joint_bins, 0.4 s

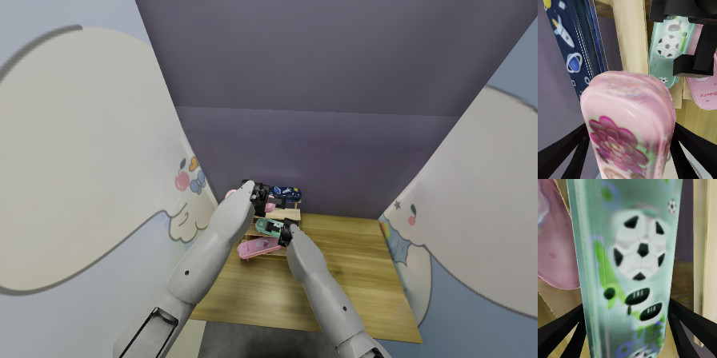R joints -8 2 22 79 77 -38 50, 609 -26 134, 52 -2 -85, 80 -33 50, 78. L joints 23 20 -31 -97 -68 18 79, 641 90 327, 47 -10 -88, -85 22 -48, 78. Torso joints -100. Base. Camera 156 57 932, 72 0 -69, -1 -100 -1

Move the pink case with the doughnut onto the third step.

128 128 128 128 128 128 126 255 128 128 128 128 128 128 128 104 128 128 128 128
